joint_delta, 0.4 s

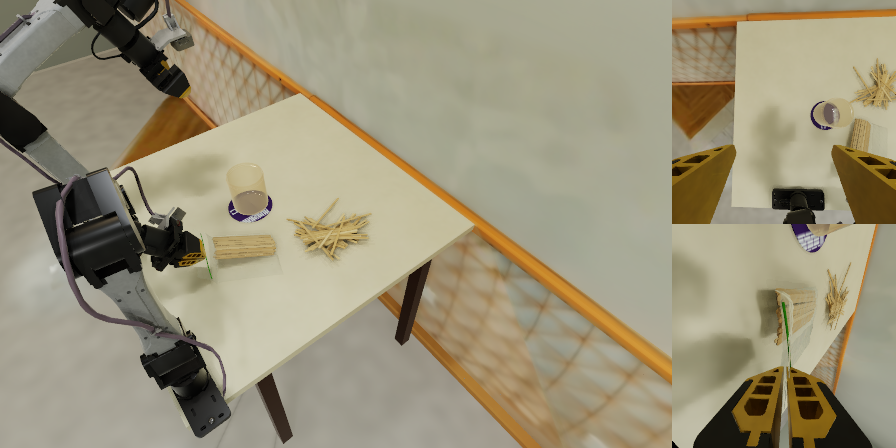R joints 84 99 57 -64 44 21, 138 -12 76, 67 -26 -70, 66 -24 72, 1. L joints 13 77 99 -83 6 11, 280 278 311, 48 2 -87, 1 -100 -2, 94. Camera 54 -627 800, 39 52 -76, 79 -61 -1

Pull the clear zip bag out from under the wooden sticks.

R527532474525478546499
